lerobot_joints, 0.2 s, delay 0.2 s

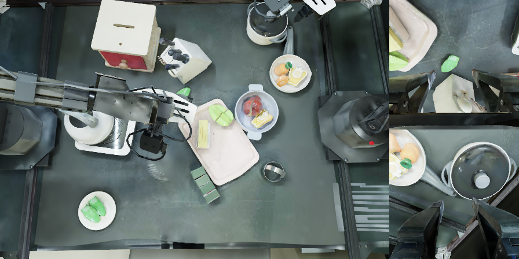R joints -55 -2 20 0 70 -85, 278 -271 140, 2 1 -100, 85 52 2, 37. L joints -1 17 13 26 56 91, 74 38 69, 36 -12 -93, 31 95 0, 56. Camera -141 -11 708, 20 -1 -98, -2 -100 1
{"right_j1.pos": -54.7, "right_j2.pos": -2.3, "right_j3.pos": 19.8, "right_j4.pos": 0.3, "right_j5.pos": 70.2, "right_j6.pos": -84.9, "right_grip.pos": 62, "left_j1.pos": -1.4, "left_j2.pos": 17.3, "left_j3.pos": 13.3, "left_j4.pos": 26.3, "left_j5.pos": 55.7, "left_j6.pos": 91.3, "left_grip.pos": 94}

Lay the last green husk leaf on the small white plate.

{"right_j1.pos": -54.7, "right_j2.pos": -2.3, "right_j3.pos": 19.8, "right_j4.pos": 0.3, "right_j5.pos": 70.2, "right_j6.pos": -84.9, "right_grip.pos": 64, "left_j1.pos": 0.1, "left_j2.pos": 18.7, "left_j3.pos": 13.0, "left_j4.pos": 28.6, "left_j5.pos": 52.3, "left_j6.pos": 95.2, "left_grip.pos": 95}
